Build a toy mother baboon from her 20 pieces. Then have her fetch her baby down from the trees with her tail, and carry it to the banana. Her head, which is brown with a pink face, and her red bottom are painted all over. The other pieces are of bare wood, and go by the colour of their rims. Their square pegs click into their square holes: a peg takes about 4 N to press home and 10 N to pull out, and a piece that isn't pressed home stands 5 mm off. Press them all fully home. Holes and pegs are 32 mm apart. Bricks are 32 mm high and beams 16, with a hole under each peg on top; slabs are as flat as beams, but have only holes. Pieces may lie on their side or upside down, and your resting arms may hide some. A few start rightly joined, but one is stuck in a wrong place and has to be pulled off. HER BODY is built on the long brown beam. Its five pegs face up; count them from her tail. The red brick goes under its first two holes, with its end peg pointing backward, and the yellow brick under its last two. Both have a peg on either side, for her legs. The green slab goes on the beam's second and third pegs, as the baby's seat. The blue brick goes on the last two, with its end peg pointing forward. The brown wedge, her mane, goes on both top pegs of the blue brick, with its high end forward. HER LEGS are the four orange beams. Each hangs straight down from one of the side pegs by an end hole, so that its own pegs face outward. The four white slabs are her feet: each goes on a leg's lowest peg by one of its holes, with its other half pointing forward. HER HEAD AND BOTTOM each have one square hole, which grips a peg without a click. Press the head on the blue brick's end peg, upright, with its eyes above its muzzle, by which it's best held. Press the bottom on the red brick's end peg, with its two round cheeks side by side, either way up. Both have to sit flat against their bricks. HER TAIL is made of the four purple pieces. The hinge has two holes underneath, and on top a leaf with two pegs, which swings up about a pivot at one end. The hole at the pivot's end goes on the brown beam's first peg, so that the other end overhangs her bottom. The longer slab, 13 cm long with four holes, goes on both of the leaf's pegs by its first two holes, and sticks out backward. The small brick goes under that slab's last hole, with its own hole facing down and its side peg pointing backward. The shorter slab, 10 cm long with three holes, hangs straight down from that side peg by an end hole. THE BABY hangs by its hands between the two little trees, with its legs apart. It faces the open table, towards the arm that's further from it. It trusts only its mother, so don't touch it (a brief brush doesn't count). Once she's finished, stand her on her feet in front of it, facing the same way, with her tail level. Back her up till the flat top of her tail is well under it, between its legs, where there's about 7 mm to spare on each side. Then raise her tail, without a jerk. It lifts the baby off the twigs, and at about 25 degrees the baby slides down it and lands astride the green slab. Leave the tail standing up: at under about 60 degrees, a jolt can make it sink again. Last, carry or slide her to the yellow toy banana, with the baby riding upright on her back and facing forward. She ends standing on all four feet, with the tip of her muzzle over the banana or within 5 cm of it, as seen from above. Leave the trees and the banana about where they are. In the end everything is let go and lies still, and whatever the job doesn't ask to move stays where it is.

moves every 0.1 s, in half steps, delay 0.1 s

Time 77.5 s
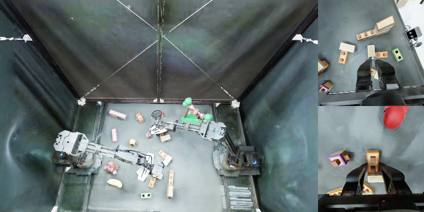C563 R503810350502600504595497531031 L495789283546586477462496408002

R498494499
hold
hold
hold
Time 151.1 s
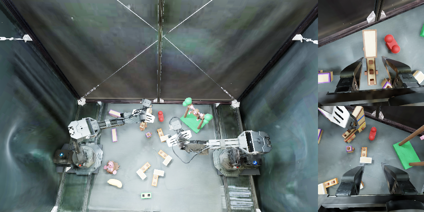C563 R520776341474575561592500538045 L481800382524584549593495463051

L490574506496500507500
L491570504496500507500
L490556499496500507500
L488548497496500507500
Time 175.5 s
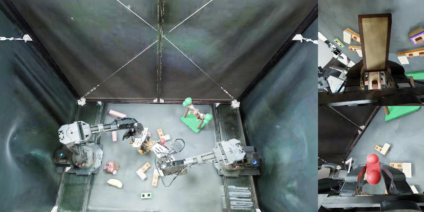C563 R504765325499565576564559451034 L483789318525589462529531591031

L500504500
L500504500
L501504498
L499504498
L498504499
L498504499
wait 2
R502504501503502503490
R504506499504502507490
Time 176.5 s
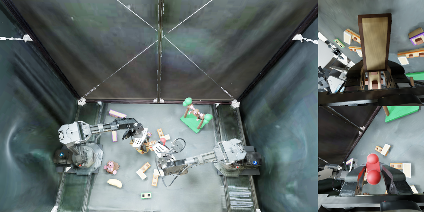C563 R504765326499564577563560451034 L483789318525589461529531590031

R502506499504502507490
R499504496
R498502493
R498502493
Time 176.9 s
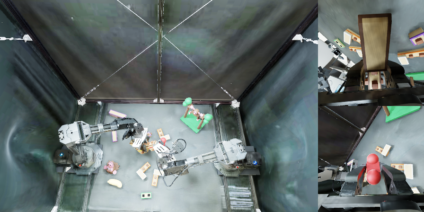C563 R504765326498563578562562451034 L483789318525589461529531590031

R496504493
R495506495
R494508492
R493508494
R491510494
R491508494
R491508494
R491510494
R493508494
R493508494
R493508494
R493506494
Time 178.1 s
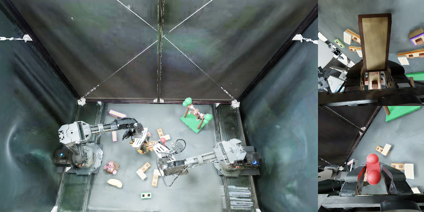C563 R504766326498563578561562451034 L483790318524589461529532590031

R495504495
R497502495 L502498501
R497502495 L504498499
L504498499
R497502497 L504496499
L504496499
L504496501
R502498499 L502498501
R506492500 L500500500
R506492500
R509494496
R510492492
R510492492
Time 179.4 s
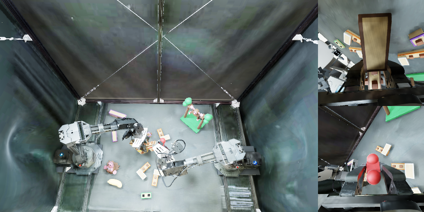C563 R503766325498562578561563452034 L483790318525589461529531590031

R510494494
R510494501 L496500501
R510494503 L496500501
R512492503 L496500501
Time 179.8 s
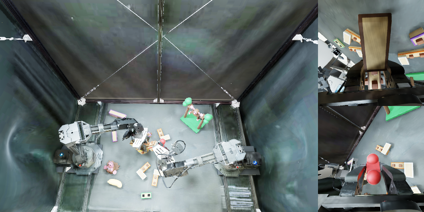C563 R503766325497562578561563452034 L483790318525589461529531590031

R510494503
R507496504
R503498503
R503498503
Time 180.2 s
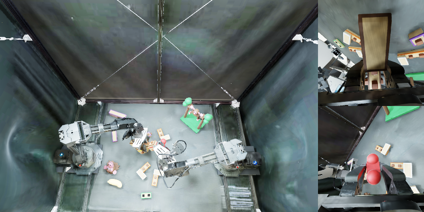C563 R504765325497563578561563452034 L483790318525589461529531590031

R501498502
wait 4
R499502504501502498490
R497500505
R495502505
R491506502
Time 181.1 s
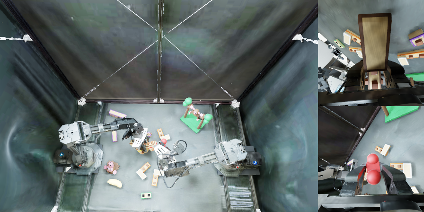C563 R505765325498563578561563451034 L483790318525589461529531590031

R491508502
R491508504
R489510503
R489510503
R489510503
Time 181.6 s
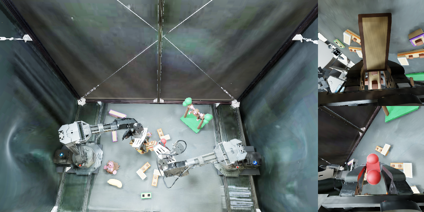C563 R504765325498563578561563451034 L483790318525589461529531590031

R489510501
R489512503
R489510503
R489510503
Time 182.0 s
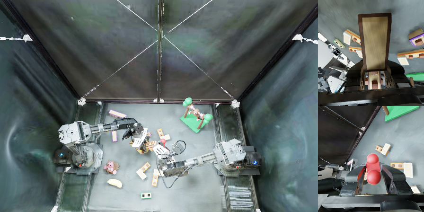C563 R504766325498563578561563451034 L483790318525589461529531590031

R489510501
R491508502
R491508502
R491508502
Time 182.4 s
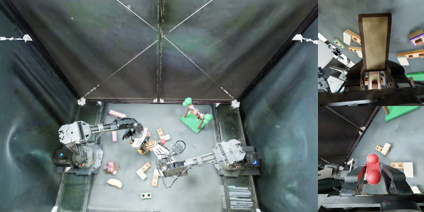C563 R503766325498563578561563451034 L483790318525589461529531590031

R493508502
R495508503
R498504501
R498504501
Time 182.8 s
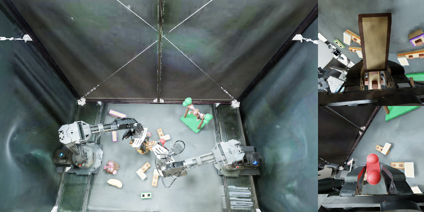C563 R503767325498562578561563451034 L483790318524589461529531590031

R500504500
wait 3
R499504502 L502498499
hold
hold
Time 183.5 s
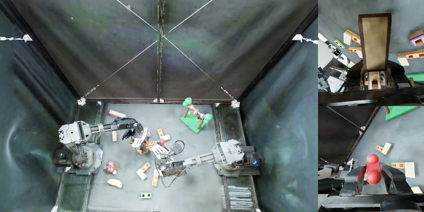C563 R502767325498563578561563451034 L483790318524589461529532590031

R501502502 L504498499
L504498499
L504498499
L504498499
L504498499
L504498501
R496504499 L506496500
R493508496498498499490 L510492501501500496490
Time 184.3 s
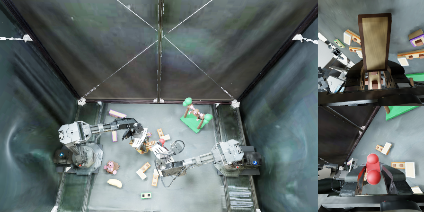C563 R502767326498562578561563452034 L483790319524589461528532591031

R488512491 L514490502502500494490
R485516488496494501490 L520486503503498490490
R485514488498494501490 L518486503502498492490
R483516487496494501490 L520484501501498490490
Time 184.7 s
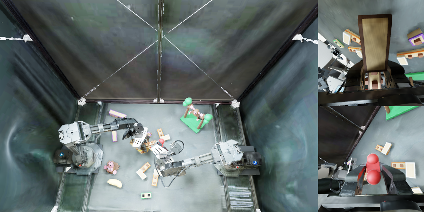C563 R502768326498562578561562452034 L483790319525589462529530591031

R481516485495494503490 L522482502501498490490
R477520484495494503490 L523482500501496490490
R477518484495494503490 L523482500501496490490
R479516484495494503490 L523480500501496490490
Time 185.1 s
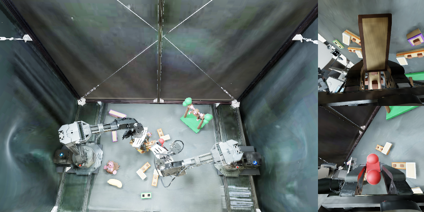C563 R501768326498562578561562452034 L483790319524590463529530591031

R480516482495494503490 L525480498499496489490
R482516483495494503490 L525480498499496489490
R485512486497496503490 L519484497498496491490
R488510489 L516486496498498493490
R492506492498498501490 L512490495497498495490
R495504495498500501490 L508494494497500497490
R497502497 L504496493
R495502497 L506496493
R495504495 L506496493
R495502495 L506496493
R495502495 L506496493
R495502495 L506496493
R495502495 L506496493
R495502495 L506496493
R495502495 L505496495
R494502490 L504498499496498499490
R491500485499498502490 L503500503496494499490
R488504482 L510494503497494495490
R483510479499496504490 L517490505500494494490
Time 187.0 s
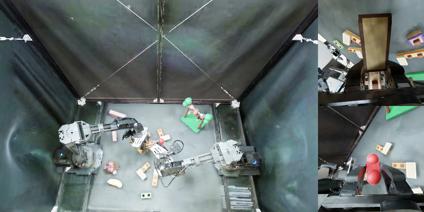C563 R501768326499562579561562452034 L483790319524590463529530591030

R483510477498494506490 L517488505500494494490
R481510477497494505490 L518488503498494493490
R482512475498494506490 L520486503498494491490
R478514474497494505490 L522486504498494491490
R474516473497492505490 L524484504498494491490
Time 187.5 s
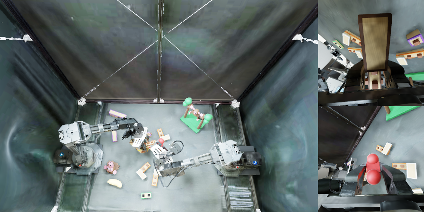C563 R501769326500561579561563452034 L483790320524590463529530591030

R476516473497492505490 L524484502498494491490
R477514471497492505490 L524482502499494489490
R476512473497492505490 L524482502499492489490
R476512473495492505490 L524482502499492489490
R481508477497494505490 L520486501498494491490
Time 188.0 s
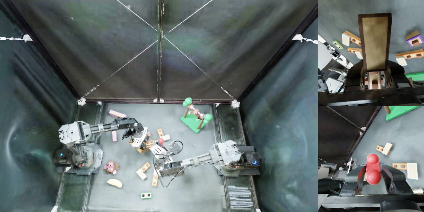C563 R501769326500560580561563452034 L482791320524590463529530591030

R485504478497496505490 L516488502498494493490
R489504480497496505490 L512492501497494495490
R491500485499498504490 L509494498497496497490
R495496488 L502498499496496499490
R495498488499500504490 L503498497
R495498486 L503498497
R495498486
R495498488
R493498488
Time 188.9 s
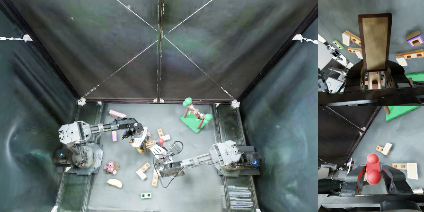C563 R501769326500560580561563452034 L482790319524590463528530591030

R493498488
R493498488
R493498488
R493498488
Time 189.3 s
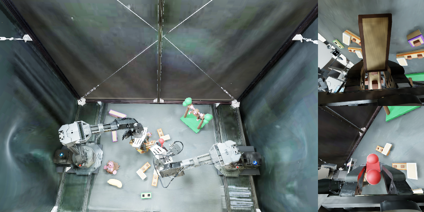C563 R501769326501560580561563452034 L483790319524589462528531591030

R491500485497496503490
R489500485498496501490 L499502502498500499490
R487504480497494503490 L505496503501498498490
R481508477495490503490 L512492503501498496490
R479508476495490503490 L513492505
R480510474495490503490 L513490505502498494490
R478510474495490505490 L515488506502496494490
R476512473495490505490 L517488506502496494490
R474514473495488505490 L519486505500496492490
R474514473495490505490 L519486505500496492490
R475514471495490505490 L519486505500496492490
R474514473495490505490 L519486505502496492490
R476512473495490505490 L519486505502496492490
R479508476497492505490 L515490506502498494490
R483504479497494503490 L509492504499498496490
R487502480497494503490 L506496502499500498490
R490500483497496503490 L501500502498500499490
R493496488499498502490 L498502501499500502490
R493496488 L498504499
R493498486 L498504501
R493498486 L498504501
R495496486 L498504501
R493498486 L498504501
R493498486 L498504501
R493498488 L498504501
R495498488 L498504501
R495498488
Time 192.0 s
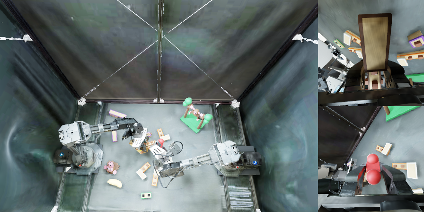C563 R501769326501560580561563452034 L482790319524589462528532591030

R495498488
R496498491499498502517 L499502504
R496496491499498502517 L499502504
R496496493499498502514
R501498504
R502498509
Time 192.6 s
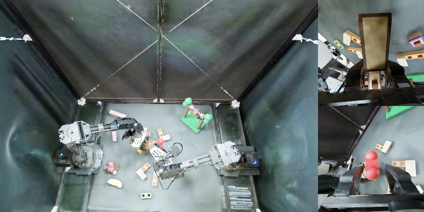C563 R500769323499561579561563453050 L482791319524589462528531591031

R502498509
R502498509
R502498509
R502498509
R501496502
R501494498
R501488488
R502482478
R503474464
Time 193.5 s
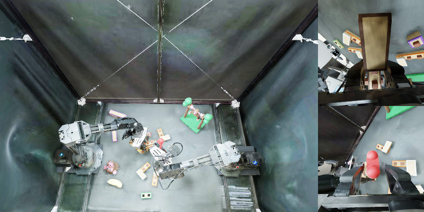C563 R500767323500561579560564452050 L482791319524589462527531591031

R502470451
R503464441
R504458437
R521450442495496497500 L502502494504510499490
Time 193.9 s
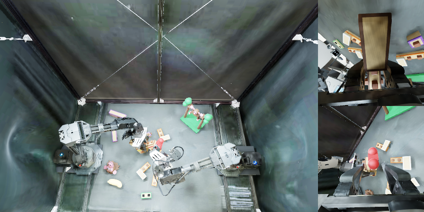C563 R501760313499561579561563452050 L482791319524589462528531591031

R538444448491494494500 L502506492509518498490
R572436471486492490500 L506508485517536496490
R596430488480490489500 L510510478526552496490
R626446508477486486500 L516512471536568497490
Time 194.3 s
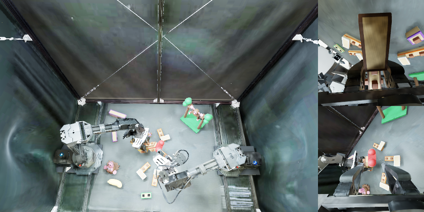C563 R512750309500567574567555450050 L484792318517593468548520585030

R644462519473484483500 L520512472543580495490
R638480519475484485500 L524510473545584495490
R625494520477486486500 L527506474545584495490
R593504514485490488500 L537502477545584495490
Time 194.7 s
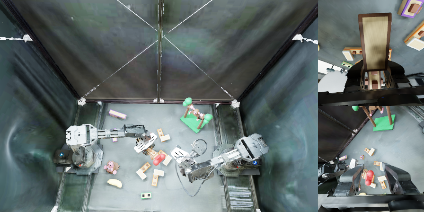C563 R534745312499577563576542450050 L488794313509599487584500554030

R567508511490494491500 L545498479547586496490
R536512505493498494500 L568496476547582496490
R518510503 L590496472547580496490
R508510502 L619500463547578496490
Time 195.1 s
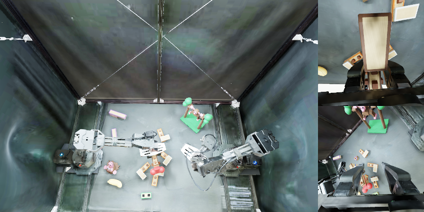C563 R540745313499580560578538450050 L498795308509599506599491511030

R506508502 L638504455549574496490
R506508502 L638512445549568496490
R506508502 L630518437549564494490
R504506501 L600526441541552494490
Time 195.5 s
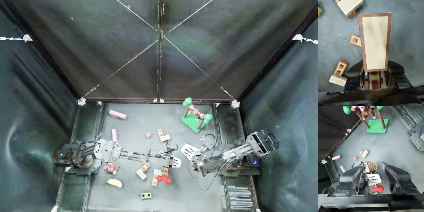C563 R541746313500580560578538450050 L522800299516595528594493467031

R502504501 L576528447534540495490
L547524469522526493490
L527520491514514493490
L517506505508506494490
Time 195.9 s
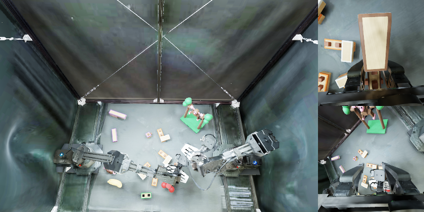C563 R541746313500580560578537450050 L530810291523590537586499450030

L513494507505504495490
L509484504503504495490
L510478503503504495490
L509476504503502495490
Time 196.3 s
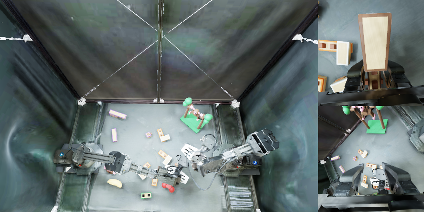C563 R541746313500580560578537450050 L531812291523590537586499449030

L507478506503502495490
L507476504503502495490
L507476504503502495490
L506480502
L506480502
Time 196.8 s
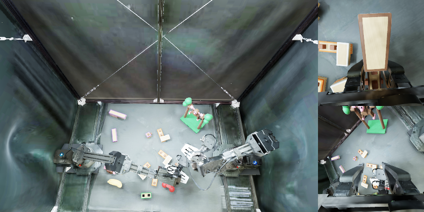C563 R541746313500580560578537450050 L531811291524589538586499449030

L504480501
L503482497
L504482499
L502486499
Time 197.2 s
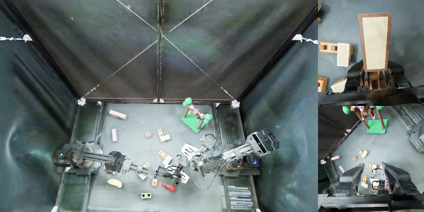C563 R541746313500580560578537450050 L531810292524589538586498449030

L501492498
L500494500
hold
hold
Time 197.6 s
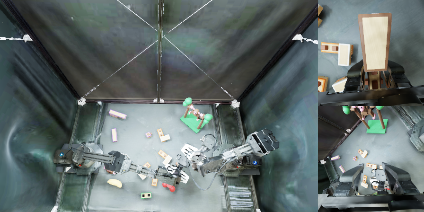C563 R541746313500580560578537450050 L532809292525589538586498449031

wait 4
L500508500
L500514500
L500518500
L498524499502502501490
L498520499
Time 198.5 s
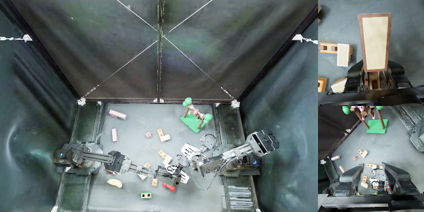C563 R541746313500580560578537450050 L532810292526589538585497448030

L498518501
L498512499
L500508500
L498510499
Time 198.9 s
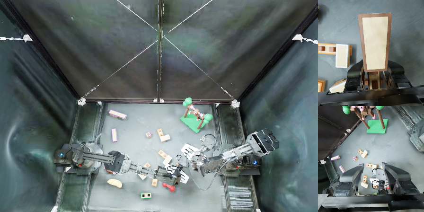C563 R541746313500580560578537450050 L532811292526588538585497448031

L498510499
L498510499
L498510501
L498508501
L498508501
L498508501
L500508500
L500506500
L498506499
L498506501
L500506500
L500506500
hold
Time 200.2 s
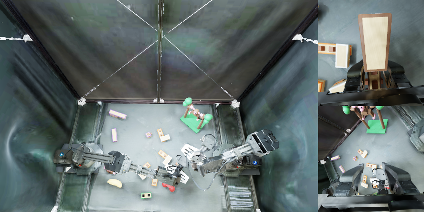C563 R541746313500580560578537450050 L532812292526589539585498448031

hold
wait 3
L500500500500500500521
L500500500500500500521
L500500500498500499518
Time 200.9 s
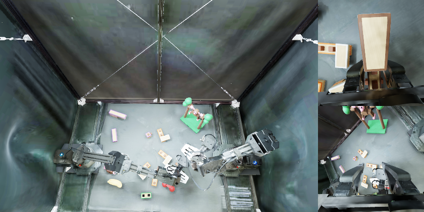C563 R541746313500580560578537450050 L532812292526589539585498448048

hold
hold
hold
hold
